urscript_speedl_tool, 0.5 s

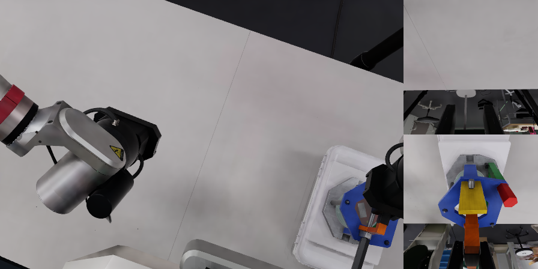R 294 760 -4, -13 93 -34, 94 0 -34, 16. L -122 869 157, 18 89 43, -93 2 36, 30. Camera 1067, 0 99 16, 100 0 0

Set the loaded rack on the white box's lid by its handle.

speedl(in_tool([0.000, 0.001, 0.001, 0.01, 0.00, -0.01]), a=5) # right
rq_move(109) # right
speedl(in_tool([0.000, 0.000, 0.000, 0.00, 0.00, 0.00]), a=5) # left
rq_move(167) # left
